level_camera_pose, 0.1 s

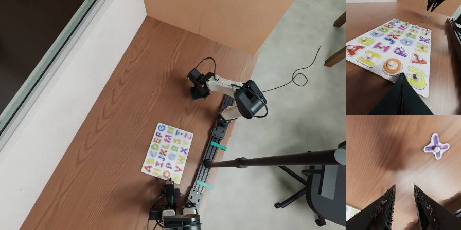R 151 1057 440, -7 99 12, 97 4 24, 37. L -8 1097 -47, 0 47 88, 99 -13 7, 0. Camera 1115, 0 96 29, 100 0 0
R538764360493599512597504524037 L498774238500547588599487507000

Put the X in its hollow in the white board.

R540763371491598516599506515037 L499779236502558581599486507000
